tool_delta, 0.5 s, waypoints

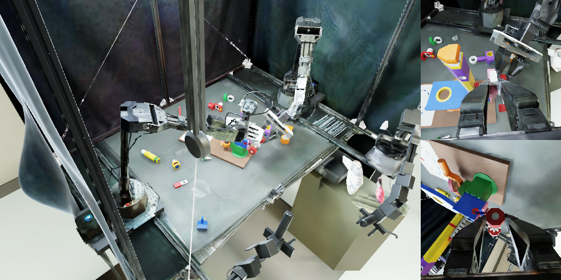R 216 916 927, -66 73 -20, 72 51 -47, 29. L 162 824 898, 45 50 74, 86 -1 -51, 11. Camera 1017, 0 71 71, 100 0 0

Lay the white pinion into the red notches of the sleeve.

R508498508501501496471 L490496505501499502489
